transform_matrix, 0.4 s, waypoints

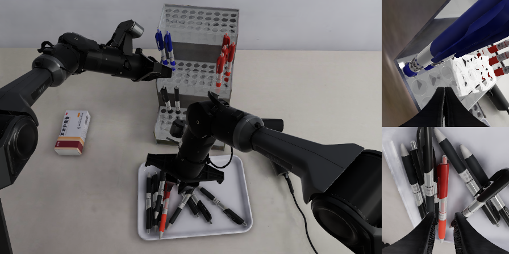R 254 60 75, -19 33 -92, -8 -94 -32, 18. L 505 96 165, 30 -78 -55, -52 -62 58, 0. Camera 12 5 718, 52 4 -85, 4 -100 -2
right matrix: 0.978 -0.078 -0.191 0.254 -0.011 -0.944 0.329 0.060 -0.206 -0.320 -0.925 0.075; gripper: 0.018
left matrix: 0.795 -0.525 0.304 0.505 -0.111 -0.618 -0.778 0.096 0.596 0.585 -0.550 0.165; gripper: 0.000

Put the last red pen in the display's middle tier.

right matrix: 0.945 -0.109 -0.309 0.233 -0.013 -0.955 0.295 0.073 -0.327 -0.275 -0.904 0.071
left matrix: 0.808 -0.511 0.292 0.504 -0.121 -0.630 -0.767 0.097 0.576 0.585 -0.571 0.156
